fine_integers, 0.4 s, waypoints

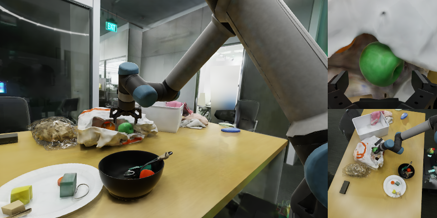R 726 -5 89, 43 -31 -85, -60 -80 0, 85. Camera 103 481 271, 62 -77 -13, -77 -63 7
72614,-515,8910,27218,-9066,7792,8493

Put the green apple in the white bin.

75464,-2944,3271,27173,-9076,7820,8493
